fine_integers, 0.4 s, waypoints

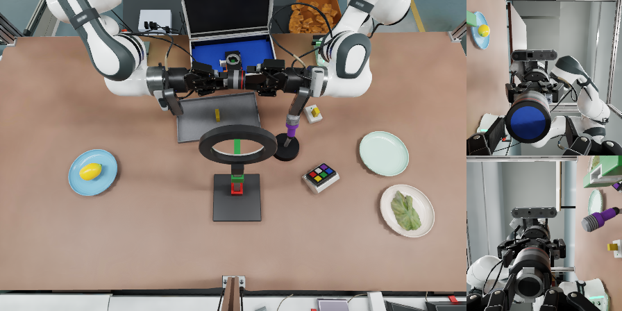R 369 -16 356, -1 100 0, -1 0 -100, 36. L 371 54 365, -6 -100 2, -1 2 100, 77. Camera 820 19 943, -33 -1 -94, 0 100 -1
36863,-1648,35640,-15661,13,101,3632,37078,5360,36473,15491,-598,-401,7656

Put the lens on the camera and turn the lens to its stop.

36869,-1654,35629,-15661,11,99,5,37064,3000,35719,15763,-551,-775,7663
